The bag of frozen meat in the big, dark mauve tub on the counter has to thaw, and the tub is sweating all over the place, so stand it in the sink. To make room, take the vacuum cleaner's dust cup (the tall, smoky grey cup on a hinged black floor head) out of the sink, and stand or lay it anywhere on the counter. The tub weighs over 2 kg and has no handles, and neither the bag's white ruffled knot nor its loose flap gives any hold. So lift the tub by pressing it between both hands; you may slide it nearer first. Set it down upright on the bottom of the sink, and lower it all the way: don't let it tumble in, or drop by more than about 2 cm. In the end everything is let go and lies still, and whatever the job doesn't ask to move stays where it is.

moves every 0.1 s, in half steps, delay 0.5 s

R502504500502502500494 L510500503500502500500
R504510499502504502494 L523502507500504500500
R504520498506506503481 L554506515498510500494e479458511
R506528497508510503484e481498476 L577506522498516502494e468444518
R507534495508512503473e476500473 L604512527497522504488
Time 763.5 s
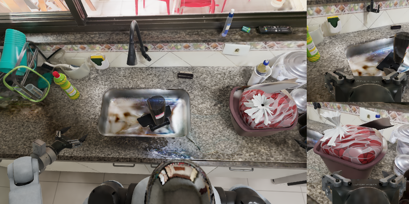C563 R652729319466558574590499543103e624701195 L391730333534560573591499458102e389696191

R507540491506512503481 L621510533498524502491
R507536493509512505472 L634510535498526500487e442466568
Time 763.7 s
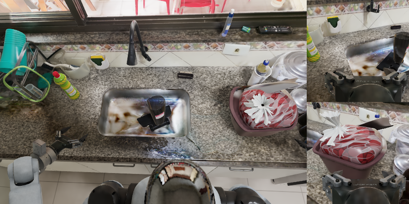C563 R652730319467558575591499542098e624702195 L392730333534560572591500458102e388694191

R507534495511512505481 L634510535498526502492e438458582
R508534497510512503472 L633514531497528504488
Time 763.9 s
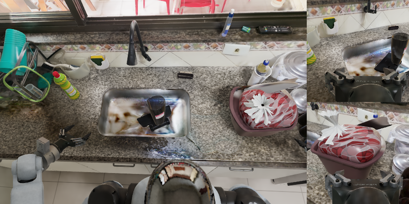C563 R653732319469554578592498538086e622703193 L399731336537560570588500453098e385691193

R508534497511512505480 L631512532496526502491
R506534497511512505472 L629512534496526502487
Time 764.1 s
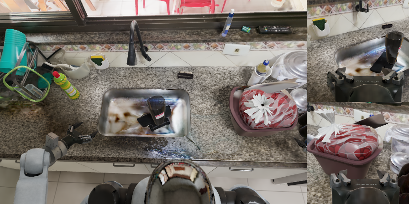C563 R654736318472552580594498534070e619704190 L411732339542561567585500447091e380688198

R508534497509512505481 L629512534498526502491e455478641
R509534495509512505476 L629512534498526502487e465476652
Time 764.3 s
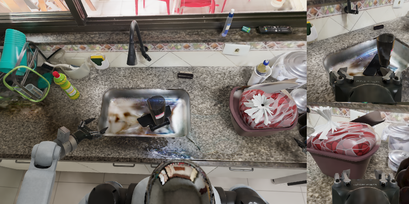C563 R655740318475549583595498530055e617707189 L424732344547562563580501440084e374685206

R510532497510512503484 L625514532496526502491
R507526495506510503483 L618524537498522502488
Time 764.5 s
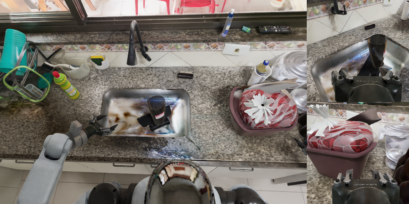C563 R656743317478546586597498526039e614710187 L437734347552563558574501433077e368683218

R504518498504506501491 L612530542498516502492
R504506499 L595538536498508502492
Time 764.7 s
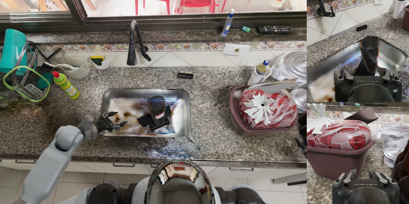C563 R657747317481543588598498522024e611713187 L450735351556564553568501426070e364682232

R502504498 L577536533
L549532520
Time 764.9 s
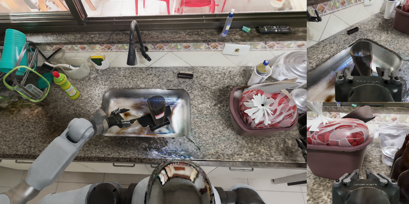C563 R658750317484539591598498518009e608715186 L463736354561565546560500420063e361679248

L530522512
L511512507e507486521
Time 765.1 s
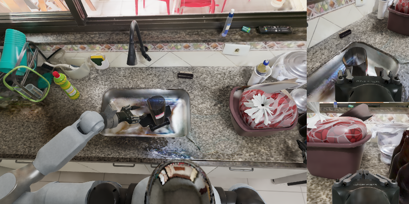C563 R658751317486538592599499516000e607717186 L475738359563565542555501417056e362678263

L504504501e503486510
hold
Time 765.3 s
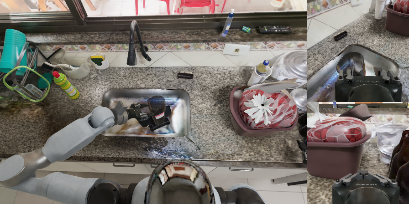C563 R658752317486537592599499515000e606717186 L483742362563565542555501416053e364677275

hold
hold
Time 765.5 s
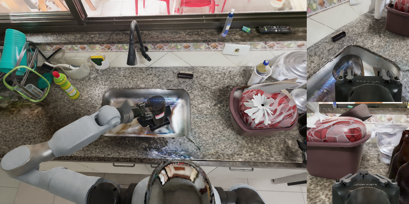C563 R658752317486537592599499515000e606717186 L487744364563565542554501416052e365676280

R502502512 L504510503498498500500
R501504522 L509518507498494500500
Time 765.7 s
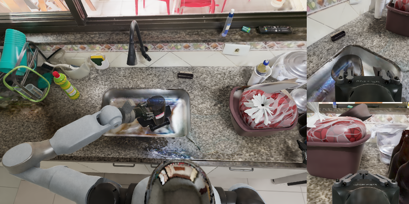C563 R658752317486537592599499515000e606717186 L487744364563565542554501416052e366676281

R498508547500498502500 L520534514500492500500
R498512567 L528546517500494500500
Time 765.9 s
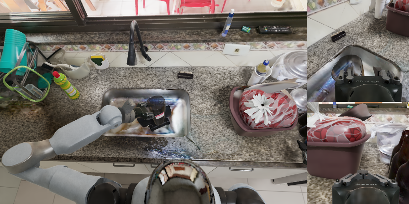C563 R658752317486537592599499515000e606718186 L487744364563566542554501416052e366675282

R496512579502496502500 L533552518498498500494
R496514579 L531548522498498500494e532488562
R498514581 L523536519498498500494e528482549
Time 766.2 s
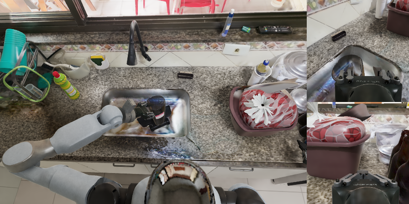C563 R659752318487537592599499515000e607718187 L488746365562566543556501417052e367675284

R498514581502496500500 L514524514
R496512581 L505512509500500500460
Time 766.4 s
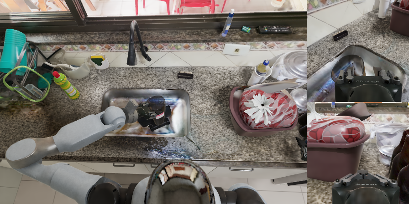C563 R659754325486537592599499515000e610719190 L491750367561565545558501419052e368676288

R500514581502498502500 L502506502500500500460
R497512573 L500504500500500500467
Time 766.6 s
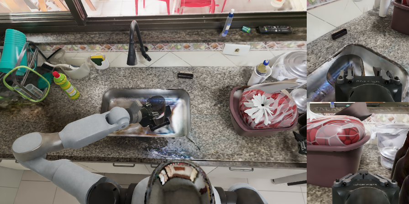C563 R659755332485536592599499516000e614720195 L495755369561565544559500419048e371675294

R496512563 L500502498500500500486
R485504540502492500500 L500502498500500500493e502488504
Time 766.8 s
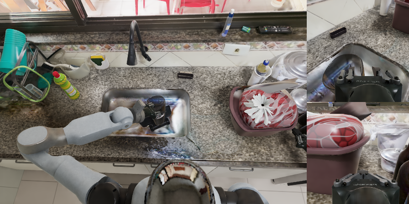C563 R658756341484536592598499517000e618721201 L496757370561566545559500419045e373674297

R474498521502488500500 L500502498500500500493e505486505
R461494509500484502500 L500490498500500500493
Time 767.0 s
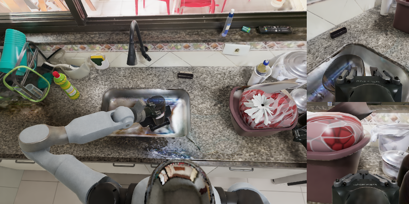C563 R658758348484535592598499518000e621722206 L496757371561566545559500419014e374674298

R440488506500478502500 L499476496
R430484505502474502500 L499440494
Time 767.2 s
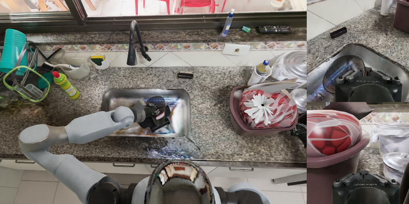C563 R658759355483535592598499518000e624723211 L497757371561566545559500419008e374674298

R434482506502474500500 L505406493
R434482506502474502500 L509368495506502497493
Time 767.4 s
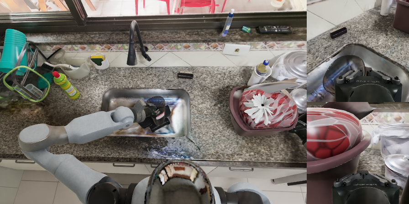C563 R658759357481534592598499520000e625723213 L497757371561565545559500419008e374673299

R438482506502476502500 L507356489
R438482506502476502500 L493348491506502497493
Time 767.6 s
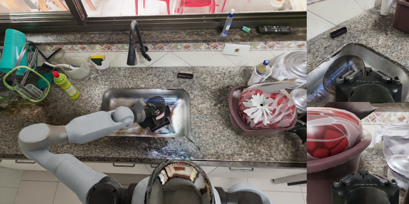C563 R653759357475535590596500526000e626722214 L496757370560567544559500419008e374672298

R436480504502476502500 L479352491
R434480504504476501500 L463374497e481476444
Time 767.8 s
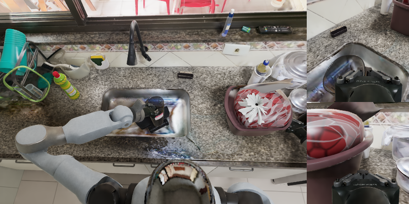C563 R648759357468535588594500534000e627721215 L495750369560567544559499420008e372670295

R436482504504476501500 L460394501e486446441
R446484503502478502500 L464430505
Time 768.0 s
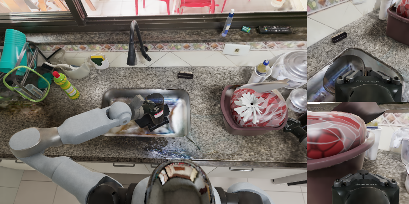C563 R643758357461534586591500541000e629720217 L495737368560567543559499419008e371668292

R460484503502484500500 L473454507
R478488503502492500500 L487478506
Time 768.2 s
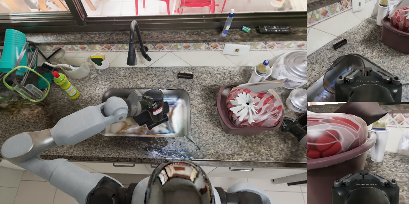C563 R638757357455534583588500548000e630719219 L493723366560567543559500419008e369665287

R484490500 L497486504
R486492500 L501490504
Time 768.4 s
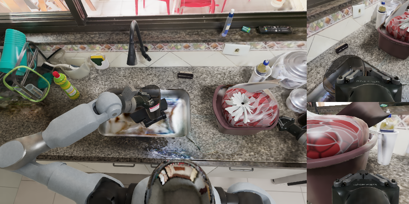C563 R632756358449533579584500554000e631718220 L489713365561567543558500418008e367662282

R486492500 L502488504
R486492500 L502488504
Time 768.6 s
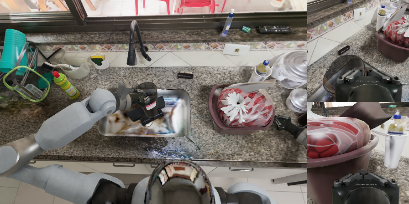C563 R629755358445533577581499558000e632717222 L486709365561567543558500419008e367658278

R486492500 L502490504
R486492500 L501492504
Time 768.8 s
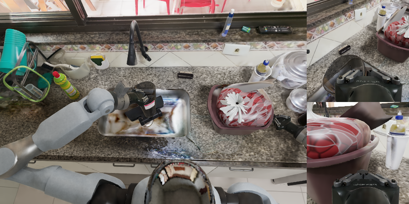C563 R629755358445533577581499558000e632717222 L486709365560567544558500419008e367658277

R486492500 L500496502
R486492500
R486492500
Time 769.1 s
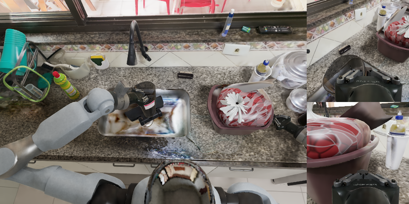C563 R629755358445533577581499558000e632717222 L486708365561566544558500419008e367658277

R486492500
R486492500
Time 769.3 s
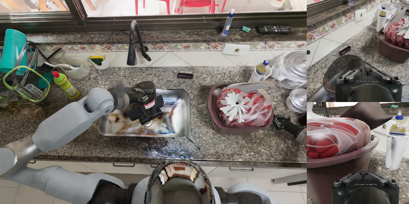C563 R629755358445533577581499558000e632717222 L486708366561566544558501419008e367657277

R474488501500494502500 L490500499
R464484505500490502500 L477500497
